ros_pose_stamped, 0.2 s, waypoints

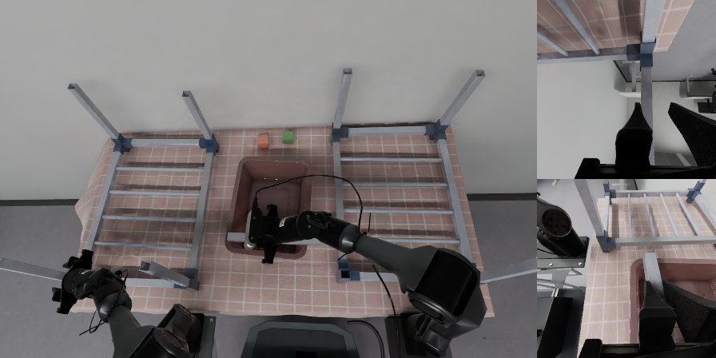R 216 116 138, 7 71 -70, 100 -8 2, 20. L 111 583 171, 16 85 -51, -98 18 0, 49. Camera 5 -2 941, 42 9 -90, 0 -100 -9
right_pose: {position: {x: 0.2156, y: 0.1162, z: 0.1383}, orientation: {x: -0.675, y: -0.629, z: -0.290, w: 0.254}}
right_gripper: {position: 0.0197}
left_pose: {position: {x: 0.1114, y: 0.5831, z: 0.1710}, orientation: {x: -0.554, y: 0.669, z: 0.318, w: 0.380}}
left_gripper: {position: 0.0493}

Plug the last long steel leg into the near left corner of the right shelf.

right_pose: {position: {x: 0.2154, y: 0.1125, z: 0.1482}, orientation: {x: -0.679, y: -0.621, z: -0.293, w: 0.260}}
right_gripper: {position: 0.0001}
left_pose: {position: {x: 0.1116, y: 0.5828, z: 0.1709}, orientation: {x: -0.554, y: 0.669, z: 0.318, w: 0.380}}
left_gripper: {position: 0.0502}
